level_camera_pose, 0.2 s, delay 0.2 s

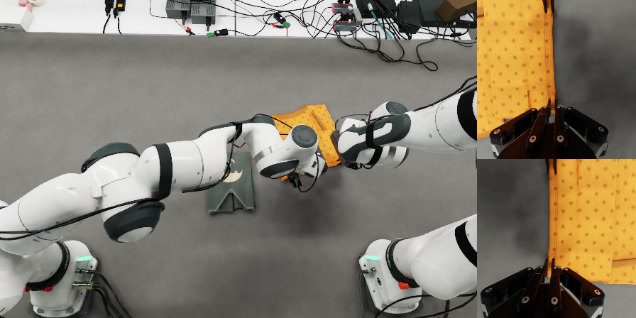R 424 1003 416, -8 100 -3, -29 0 96, 11. L 217 1005 352, 8 100 2, 28 0 -96, 12. Camera 1023, 3 92 39, 100 -3 0
R606751354492600497471500596011 L554751338508600502528500404012

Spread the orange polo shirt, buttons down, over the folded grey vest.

R603740357492600498472500596000 L552741342504599515527514405000
